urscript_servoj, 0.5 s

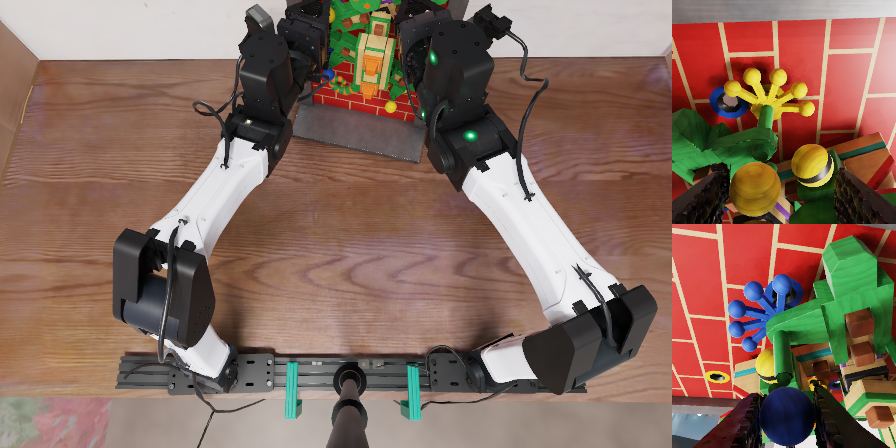R joints 24 91 87 1 14 81, 488 -84 419, 99 15 -7, -4 -18 -98, 23. L joints -21 102 82 21 4 -89, 534 44 367, 92 -40 2, -4 -3 100, 49. Camera 0 21 873, 34 1 -94, 0 -100 -1
servoj([0.4256, 1.5877, 1.5120, 0.0163, 0.2469, 1.4189]) # right
rq_move(191) # right
servoj([-0.3676, 1.7825, 1.4365, 0.3641, 0.0764, -1.5569]) # left
rq_move(122) # left

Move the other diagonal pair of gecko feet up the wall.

servoj([0.4256, 1.5877, 1.5146, 0.0150, 0.2468, 1.4177]) # right
rq_move(222) # right
servoj([-0.3697, 1.8264, 1.4391, 0.3826, 0.0891, -1.5570]) # left
rq_move(118) # left
